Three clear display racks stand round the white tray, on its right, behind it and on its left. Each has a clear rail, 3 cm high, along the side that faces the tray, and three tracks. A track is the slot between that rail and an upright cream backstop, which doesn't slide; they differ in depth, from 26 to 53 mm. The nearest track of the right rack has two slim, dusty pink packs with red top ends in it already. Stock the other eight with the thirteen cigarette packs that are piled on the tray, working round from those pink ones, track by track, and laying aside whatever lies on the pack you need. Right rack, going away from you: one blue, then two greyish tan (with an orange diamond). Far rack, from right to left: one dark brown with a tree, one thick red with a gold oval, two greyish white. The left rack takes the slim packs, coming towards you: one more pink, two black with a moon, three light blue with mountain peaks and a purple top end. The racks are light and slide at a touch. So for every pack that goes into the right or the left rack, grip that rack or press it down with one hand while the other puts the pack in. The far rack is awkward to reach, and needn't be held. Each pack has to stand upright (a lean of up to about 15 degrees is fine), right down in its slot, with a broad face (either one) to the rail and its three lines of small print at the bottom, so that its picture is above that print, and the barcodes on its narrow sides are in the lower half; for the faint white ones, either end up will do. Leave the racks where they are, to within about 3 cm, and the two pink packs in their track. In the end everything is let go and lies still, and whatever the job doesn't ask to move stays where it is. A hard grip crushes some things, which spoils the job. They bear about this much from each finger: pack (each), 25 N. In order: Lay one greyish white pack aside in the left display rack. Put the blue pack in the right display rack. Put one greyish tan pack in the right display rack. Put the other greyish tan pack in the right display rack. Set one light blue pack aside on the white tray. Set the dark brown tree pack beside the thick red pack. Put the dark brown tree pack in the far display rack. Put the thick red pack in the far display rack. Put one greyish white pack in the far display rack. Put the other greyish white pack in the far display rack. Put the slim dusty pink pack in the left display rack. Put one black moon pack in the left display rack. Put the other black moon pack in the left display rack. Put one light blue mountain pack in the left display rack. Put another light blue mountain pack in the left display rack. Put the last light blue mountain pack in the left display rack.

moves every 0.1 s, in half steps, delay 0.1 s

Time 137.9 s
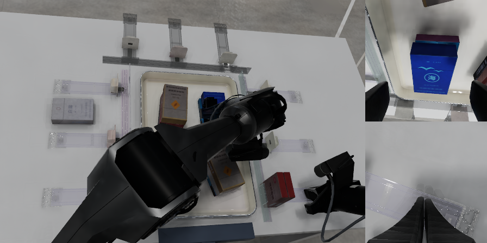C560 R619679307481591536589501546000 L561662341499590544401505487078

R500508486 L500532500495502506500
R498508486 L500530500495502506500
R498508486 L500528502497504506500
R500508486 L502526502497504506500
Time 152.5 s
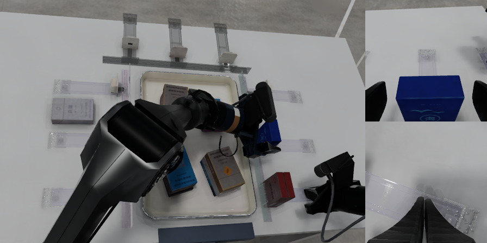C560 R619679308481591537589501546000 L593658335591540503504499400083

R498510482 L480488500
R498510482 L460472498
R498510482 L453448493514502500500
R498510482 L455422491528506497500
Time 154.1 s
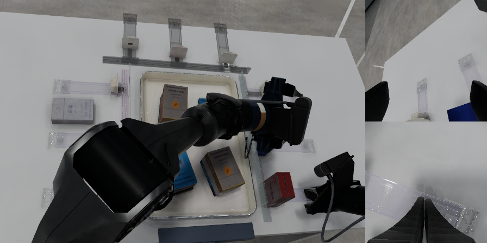C560 R619679308481591537589501546000 L594637334585543531495565424078

R498510482 L502476518535484530500
R498510482 L498480514530484534500
R498510482 L493488507526484537500
R498510482 L488492501522486541500
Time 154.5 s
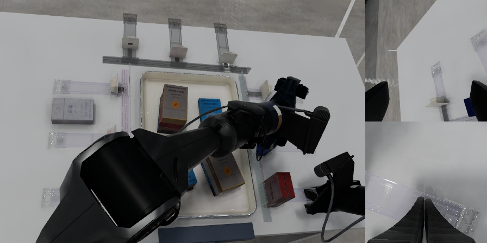C560 R619679308481591537589501546000 L595637336573551546488576436078

R498510482 L483500492517492544500
R498510482 L478504483511494546500
R498510482 L475512475505496547500
R498510482 L471514471505500547500
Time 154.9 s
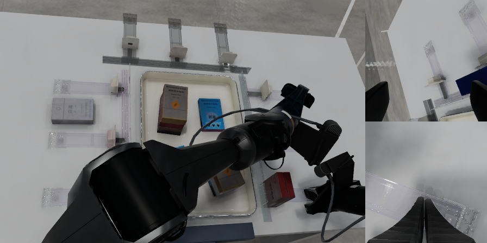C560 R619679308481591537589501546000 L592640334556563554470576442078

R498510482 L470516464501504546500
R498510482 L466518460497506546500
R498510482 L465518456495508546500
R498510482 L463520452493512544500
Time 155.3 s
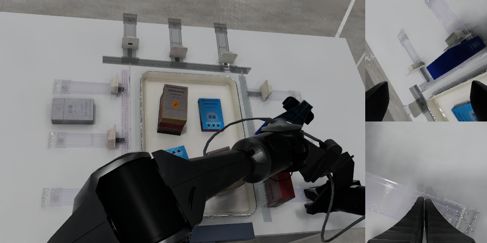C560 R619679308481591537589501546000 L587646328538577552449564443078

R498510482 L463522450491514543500
R498510482 L461522449489516543500
R498510482 L461518449489518541500
R498510482 L459520449487520541500
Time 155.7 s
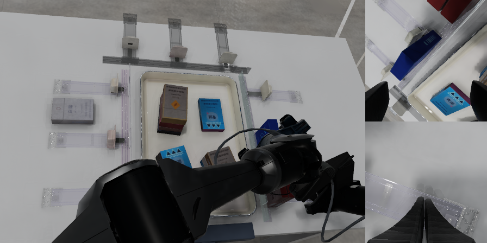C560 R619679308481591537589501546000 L580651319521587545430545445078

R498510482 L458522447486522539500
R498510482 L457522449484522538500
R498510482 L472514467489516527500
R498510482 L473514471489514525500
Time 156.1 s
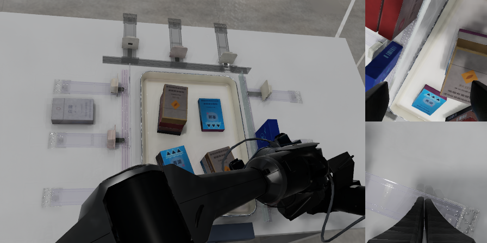C560 R619679308481591537589501546000 L573655310507593535416524451078

R498510482 L475516473490514521500
R498510482 L475518473489514523500
R498510482 L480514480492510517500
R498510482 L481518486492508515500
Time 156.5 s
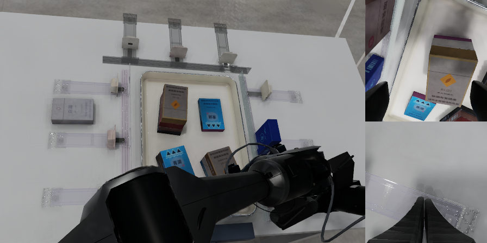C560 R619679308481591537589501546000 L570657305499596529411512456078

R498510482 L485518490494506513500
R498510482 L487518492495504511500
R498510482 L487518494495504511500
R498510482 L487516494495504511500
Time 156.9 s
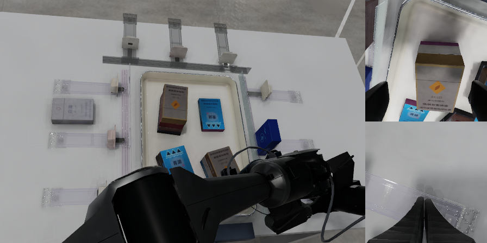C560 R619679308481591537589501546000 L567660303494596526409505459078

R498510482 L487516494497504512500
R498510482 L489514495497502510500
R498510482 L492508497497502506500
R498510482 L494504499
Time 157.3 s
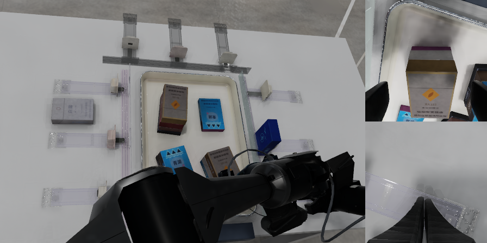C560 R619679308481591537589501546000 L566662302490597524408500460078

R498510482 L496502502
R498510482 L496502502
R498510482 L494502501
R498510482 L496502502
R498510482 L496502504
R498510482 L496500502
R498510482 L498500502
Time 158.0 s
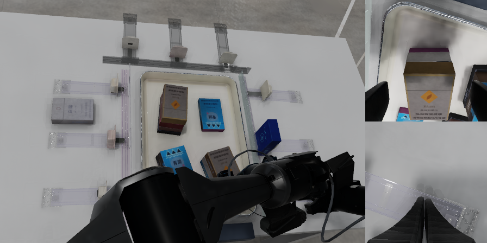C560 R619679308481591537589501546000 L566662301489597523408499461078

R498510482
R498510482
R498510482
R498510482
R498510482 L498510504
R498510482 L497520508502500502500
R498510482 L497530510
R498510482 L497534510
R498510482 L499530510504502500500
R498510482 L501524510
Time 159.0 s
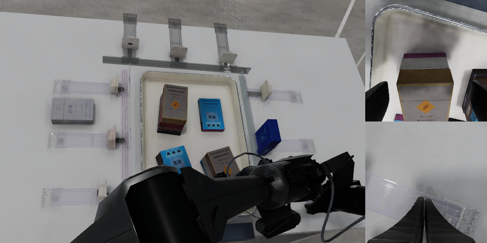C560 R619679308481591537589501546000 L564667301487597522408496462078

R498510482 L501518510
R498510482 L501518508
R498510482 L501512508
R498510482 L501508506
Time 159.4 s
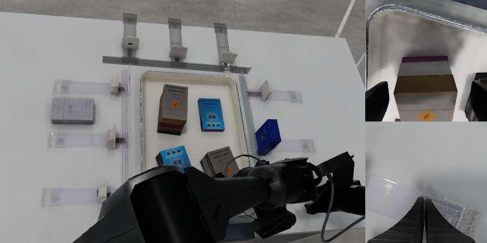C560 R619679308481591537589501546000 L564669302486596523407496463078

R498510482 L501504506502498498495
R498510482 L501502506502498498495
R498510482 L501502506502498498493
R498510482 L502502504502500496493
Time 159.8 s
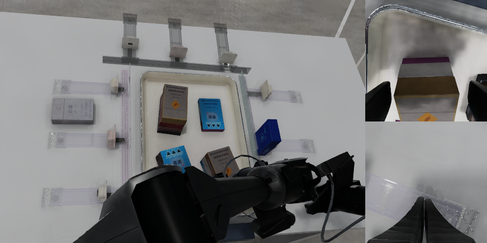C560 R619679308481591537589501546000 L564670302486596523407496462072

R498510482 L500502504502500498493
R498510482 L500502502500500498493
R498510482 L500498502500500498493
R498510482 L500498500500500500493
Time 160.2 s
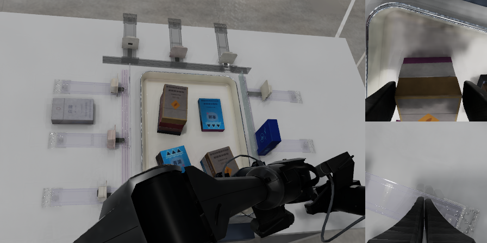C560 R619679308481591537589501546000 L565671303487596524407497462062

R498510480 L500498500500500500493
R498510482 L500496500500500500493
R498510482 L502498500500500500493
R498510482 L502498500500500500495
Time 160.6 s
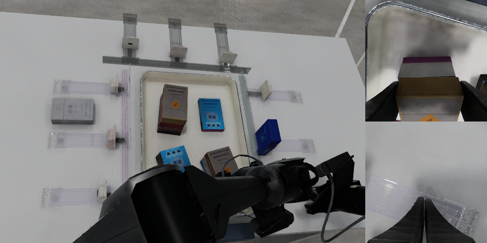C560 R619679308481591537589501546000 L564671303487596524407497462055

R498510482 L502498500500500500495
R498510482 L502474502500498498506
R498510482 L502450502498496496500
R498510482 L501432512493488487500
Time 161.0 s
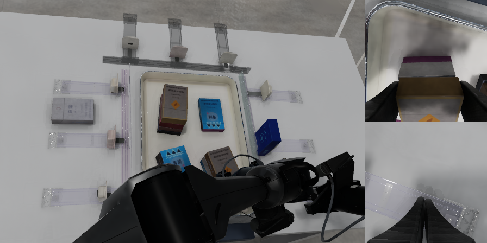C560 R619679308481591537589501546000 L564670303487596524408497462055

R498510482 L502422520488480479500
R498510482 L505430527481472472500
R498510482 L509440527479470469500
R498510482 L515450530478468467500
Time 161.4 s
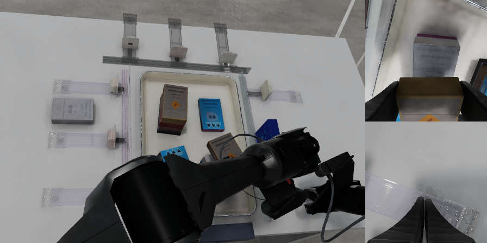C560 R619679308481591537589501546000 L565659308495598518413505451055

R498510482 L519454532478468465500
R498510482 L524456537480470464500
R498510482 L528458539480470464500
R498510482 L531462546480470462500
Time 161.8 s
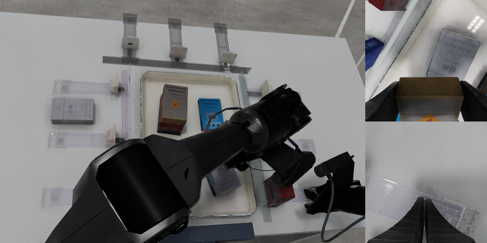C560 R619679308481591537589501546000 L568653314511599507426513434055

R498510482 L535466550480470464500
R498510482 L534474554478470463500
R498510482 L536476558478472463500
R498510482 L533478562478472461500
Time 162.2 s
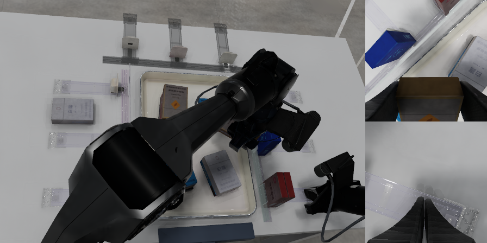C560 R619679308481591537589501546000 L573647324529596501442518421055

R498510480 L531478566480470462500
R498510482 L528480570480470462500
R498510482 L526482575480470462500
R498510482 L521484579478470461500
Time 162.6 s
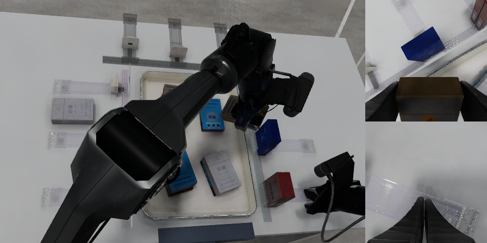C560 R619679308481591537589501546000 L577644335546589497460518410055

R498510482 L517488580478468461500
R498510482 L511492582476468461500
R498510482 L507496583476468461500
R498510482 L501500579478470463500
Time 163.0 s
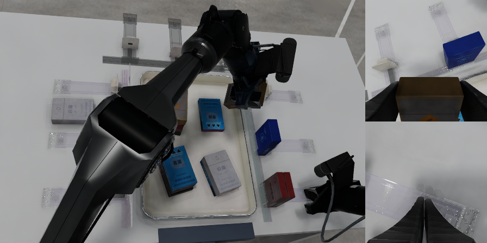C560 R619679308481591537589501546000 L578644349563578497480513403055

R498510482 L498502570482474466500
R498510482 L499500558485478472500
R498510482 L504496537490486481500
R498510482 L503494528492488483500
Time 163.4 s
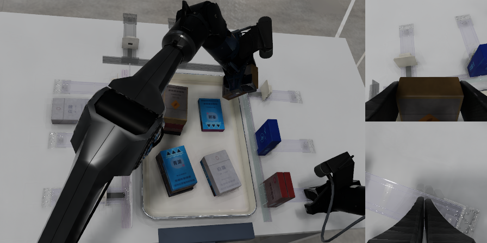C560 R619679308481591537589501546000 L577646361573568500495505400055

R498510482 L501494526494488485500
R498510482 L501496526494490485500
R498510482 L501496524494490485500
R498510482 L499496524493490487500
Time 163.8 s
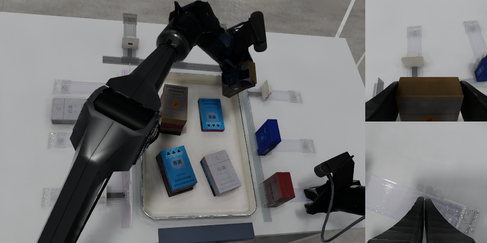C560 R619679308481591537589501546000 L576647364577564501500501400055

R498510482 L500496522495490487500
R498510482 L500494522495492487500
R498510482 L500494522495492487500
R498510482 L500494516497494490500
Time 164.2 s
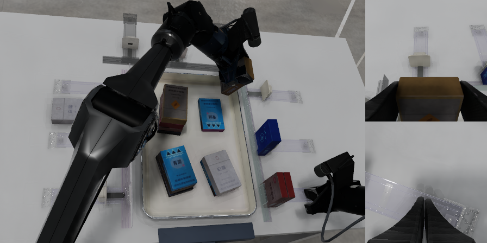C560 R619679308481591537589501546000 L575648367579561502504498400055

R498510480494498499500 L503492510497496492500
R498510482 L505490507499498494500
R498510482 L508490505
R498510480494500501500 L506490503
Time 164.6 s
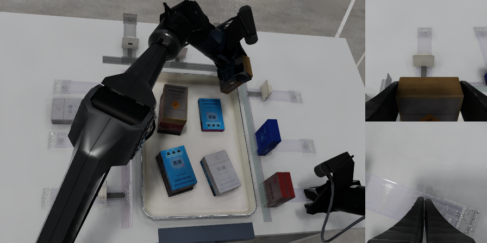C560 R619679308481591537589501546000 L575648369580559503506497400055

R498510480494500501500 L506490501
R498512480494498501500 L504492500
R498512480494498501500 L504494500
R498510480494498499500
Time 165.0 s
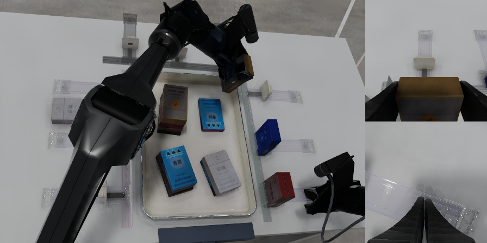C560 R619679308481591537589500546000 L575647369581558503506497400055

R498510480494498499500
R498510480494500501500
R498510480492498501500
R498510480492498499500
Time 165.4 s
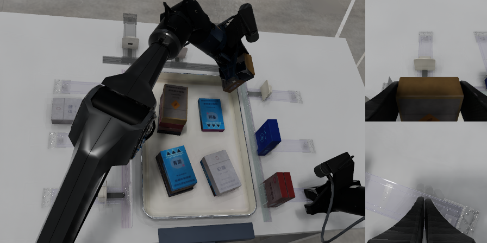C560 R619679308481591537589500546000 L575647369582558503507497400055

R498510482494500501500
R498510482494500501500
R498510480494498501500
R498510480494498501500
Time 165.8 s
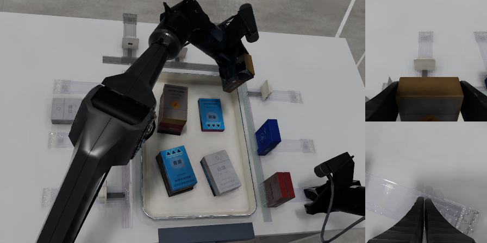C560 R619679308481591537589500546000 L575647369582558503507497400055

R498510480492498499500
R498510480492498499500
R498510480492498501500
R498510480494498501500
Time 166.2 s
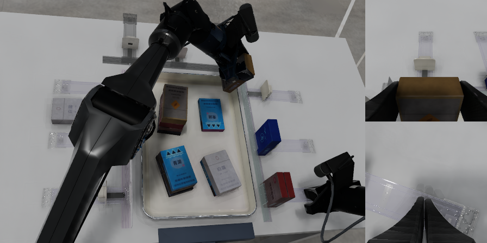C560 R619679308481591537589500545000 L575647369582558503507497400055

R498510482494498501500
R498510482494498501500
R498510480494498501500
R498510480494498501500
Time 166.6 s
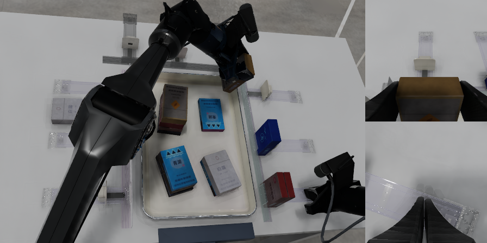C560 R619679308481591537589500546000 L575647369582558503507497400055

R498510480492498501500
R498510480492498499500
R498510482492500501500
R498510482494500501500
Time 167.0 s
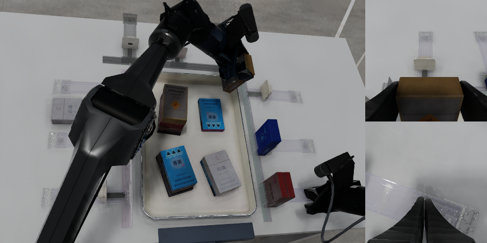C560 R619679308481591537589500546000 L575647369582558503507497400055

R498510480494498501500
R498510480494498501500
R498510480492498499500
R498510480492498499500
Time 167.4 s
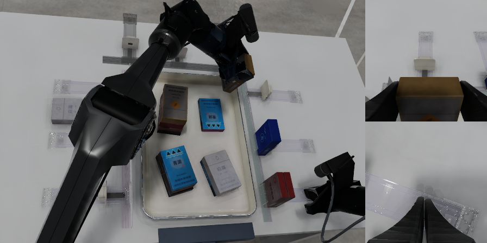C560 R619679308481591537589500545000 L575647369582558503507497400055

R498510482494498501500 L514500498501502490500
R498510482494498501500 L528502497500504482500
R498510480494498501500 L543504497501506470500
R498510480492498501500 L552506500502506462500
